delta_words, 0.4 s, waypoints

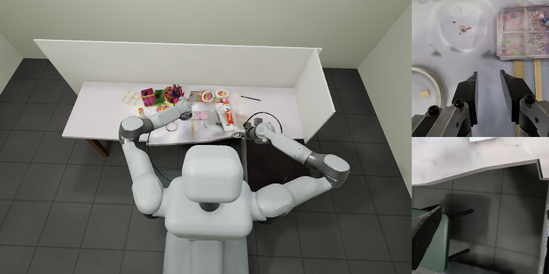R 217 1217 663, -30 90 32, 95 30 5, 100. L -132 1269 842, -4 93 35, 100 1 8, 22. Camera 1328, 1 88 48, 100 -1 0

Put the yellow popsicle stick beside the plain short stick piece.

R tipaway 0 open 1 L left 152 up 7 away 79 tipaway 4 ccw 5 open 1
